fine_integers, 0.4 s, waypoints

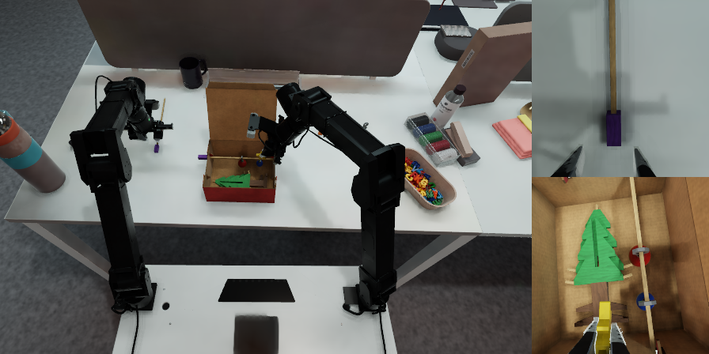R 371 -14 138, -1 54 -84, 99 -11 -8, 9. L 480 353 55, 20 1 -98, 5 -100 0, 31. Camera -182 -1 871, 54 -2 -84, 0 -100 3
37062,-1420,13836,-19999,-17516,-5107,853,48030,35255,5493,-31184,-803,-3078,3084

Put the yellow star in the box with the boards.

31999,7417,11638,-15334,-20557,-3024,202,48012,35254,5513,-31167,-797,-3082,3028
